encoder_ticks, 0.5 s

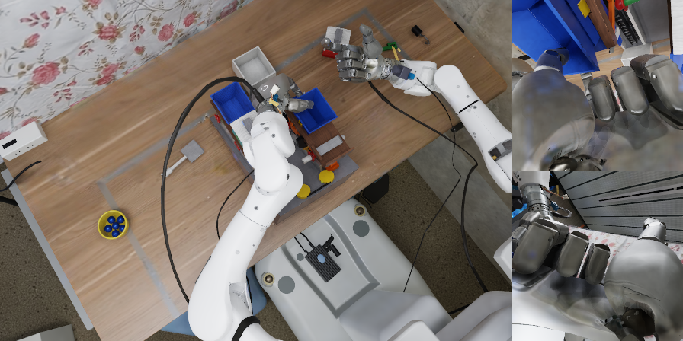R joints -44 -29 0 -78 91 -48 45, 569 -188 387, 1 39 92, -38 -85 36, 67, tips -71 -123 238, -67 -203 238, -29 -143 139, -8 -143 134, 11 -149 126. L joints -1 38 59 -116 -5 53 -32, 541 -68 263, -31 -47 -83, 93 0 -36, 14, tips -60 155 218, -60 177 219, -33 153 124, -12 156 120, 8 161 112. Camera 275 271 1205, 20 -14 -97, -58 -81 0
1543,1716,2047,1162,3078,1497,2557,67,-71,-123,238,-67,-203,238,-29,-143,139,-8,-143,134,11,-149,126,2037,2482,2724,729,1989,2655,1687,14,-60,155,218,-60,177,219,-33,153,124,-12,156,120,8,161,112

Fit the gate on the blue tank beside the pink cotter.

1543,1716,2047,1162,3078,1497,2557,69,-71,-123,238,-67,-202,239,-29,-143,139,-8,-143,134,11,-149,126,2000,2524,2698,733,1978,2632,1645,19,-61,154,218,-60,178,219,-33,153,124,-12,156,120,8,161,112
